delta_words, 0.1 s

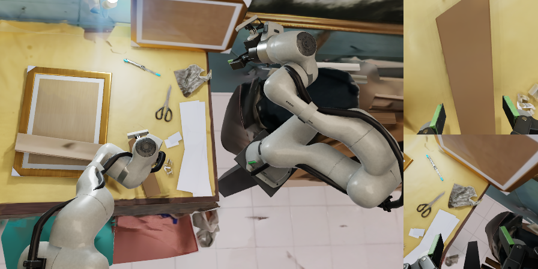R 330 1133 618, -32 89 32, 72 1 69, 88. L 13 1482 265, 0 100 -1, 94 0 35, 87. Camera 1513, 16 95 26, 99 -17 0

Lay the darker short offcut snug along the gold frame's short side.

L down 7 away 2 tipaway 0
